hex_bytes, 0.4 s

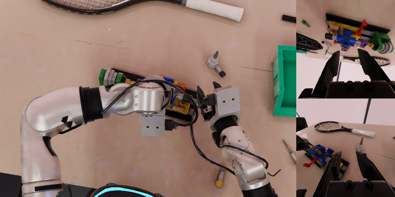R 140 828 265, -27 35 90, 96 8 26, 37. L 25 804 247, 15 93 34, -99 13 9, 44. Camera 936, 0 96 28, 100 0 0

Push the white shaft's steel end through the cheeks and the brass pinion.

7ED8F79A14F86EF9178AE7ED8517F889F9B84EB760
